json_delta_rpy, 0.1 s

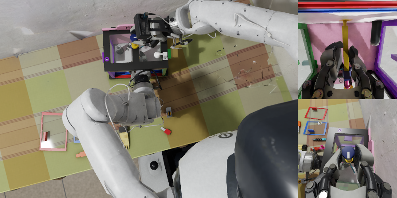R 494 155 283, 8 86 -50, 100 -10 -1, 25. L 482 156 80, 90 -8 -43, 11 99 3, 10. Camera 209 171 1185, 8 -1 -100, -25 -97 -1

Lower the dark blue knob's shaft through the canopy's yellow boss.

{"right": {"grip": 0.00}, "left": {"position": {"x": 0.4, "y": -0.5, "z": -0.1}, "grip": 0.00}}
